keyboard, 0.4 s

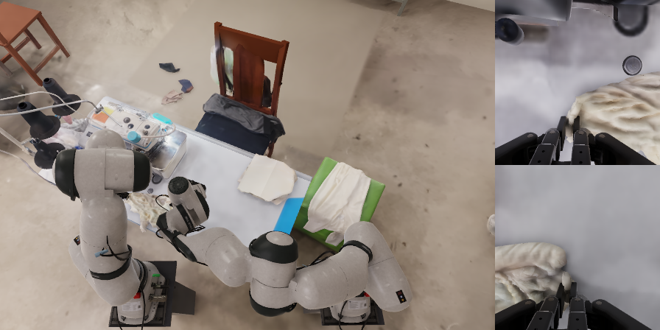R -289 1268 422, -12 99 6, 94 13 -31, 11. L -579 1271 499, 14 99 5, 91 -11 -40, 13. Camera 1288, -2 89 46, 100 2 0

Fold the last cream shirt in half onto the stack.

R> r4 x11 L> d3 r25 s1 i6 l3 x13
